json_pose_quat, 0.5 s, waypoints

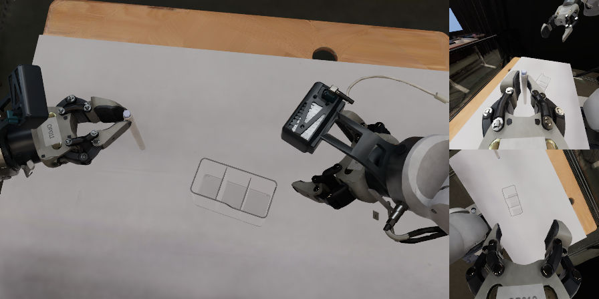R 374 -86 277, 31 51 -80, 86 -51 1, 92. L 407 169 266, 36 -93 -1, -93 -36 -1, 12. Camera 168 13 921, 30 3 -95, 10 -100 0
{"right": {"position": [0.374, -0.086, 0.277], "rotation": [0.154, -0.823, -0.471, -0.276], "gripper": 0.092}, "left": {"position": [0.407, 0.169, 0.266], "rotation": [0.397, 0.583, -0.404, 0.582], "gripper": 0.012}}

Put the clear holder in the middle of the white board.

{"right": {"rotation": [0.154, -0.824, -0.471, -0.276]}, "left": {"position": [0.368, 0.029, 0.246], "rotation": [0.403, 0.582, -0.404, 0.579], "gripper": 0.000}}
